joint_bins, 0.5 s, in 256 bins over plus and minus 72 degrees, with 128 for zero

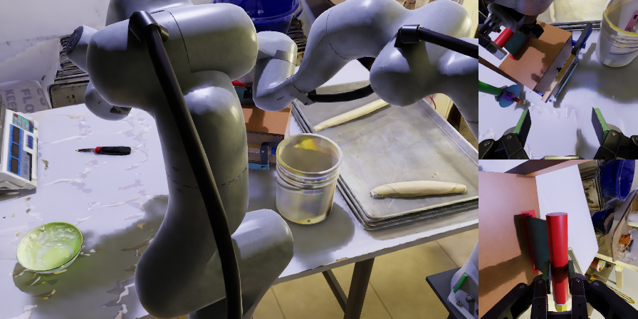R joints 53 39 -28 -91 -38 142 2, 722 3 199, 61 -35 -71, 62 -35 70, 27. L joints 12 4 -3 -125 -51 121 127, 562 241 256, 16 -66 -73, -99 -10 -13, 87. Camera -482 407 966, 74 -22 -64, -29 -96 -1

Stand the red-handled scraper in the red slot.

128 130 128 128 128 129 129 0 128 128 128 128 128 128 128 255
